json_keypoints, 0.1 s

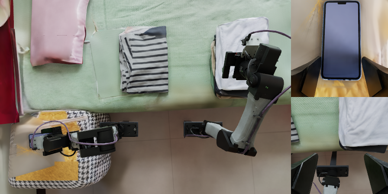R 272 -277 298, 50 -1 -87, 0 -100 1, 87. L -48 584 16, -8 84 -54, 99 11 1, 77. Camera 112 85 1138, 6 0 -100, 0 -100 0
{"right": {"points": [212.1, -275.9, 402.3, 271.9, -223.9, 297.5, 271.9, -330.9, 299.0]}, "left": {"points": [-38.1, 483.0, 81.2, -0.1, 588.6, 17.0, -96.0, 578.4, 15.8]}}

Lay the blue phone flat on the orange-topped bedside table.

{"right": {"points": [212.0, -275.9, 402.4, 271.8, -223.9, 297.6, 271.8, -330.9, 299.1]}, "left": {"points": [-38.2, 483.4, 81.4, 4.1, 590.2, 17.6, -102.2, 577.9, 16.3]}}
